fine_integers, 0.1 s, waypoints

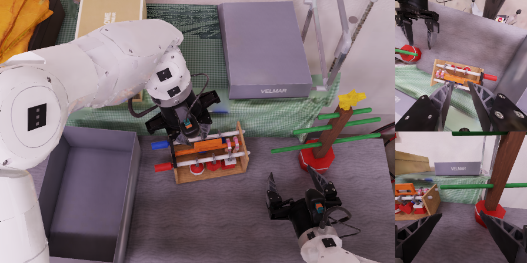R 360 -198 -34, 92 17 -36, 17 -98 -2, 88. L 414 16 61, -13 -24 -96, -39 90 -17, 35. Camera 24 3 876, 44 0 -90, 1 -100 0
36040,-19839,-3377,-24875,-2004,-17128,8753,41351,1569,6091,5733,-28867,3181,3462

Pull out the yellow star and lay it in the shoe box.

35734,-23852,-3668,-24864,-2205,-17273,8800,41475,-47,6848,6588,-27948,4177,3372
